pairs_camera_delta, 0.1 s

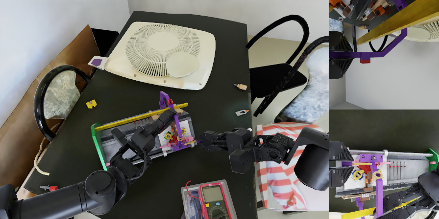R 136 116 685, -65 9 75, -25 -96 -10, 10. L 27 15 669, 66 -62 43, 0 -57 -82, 12. Camera 750, 0 -58 -82

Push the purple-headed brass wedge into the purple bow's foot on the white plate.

R: position x=-2 y=+6 z=+9 rotation rx=+0.0 ry=-0.2 rz=+0.0 grip=-10 | L: position x=+0 y=+0 z=+0 rotation rx=+0.0 ry=+0.1 rz=+0.0 grip=-12
